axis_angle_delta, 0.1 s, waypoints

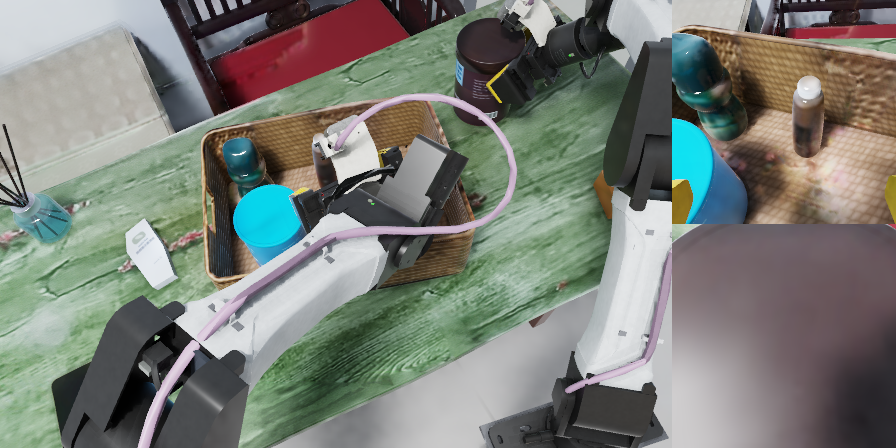R 516 -370 110, 55 49 -68, 67 -74 1, 92. L 368 -50 161, 85 21 -48, 22 -98 -5, 94. Camera -6 -1 710, 49 -4 -87, -28 -95 -11

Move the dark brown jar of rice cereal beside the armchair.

right position: 0.2 0.8 -0.2; rotation: 0.70 -0.53 0.49 3.0; gripper: 7.2
left position: 0.7 -1.2 -0.8; rotation: -0.21 -0.90 0.39 2.7
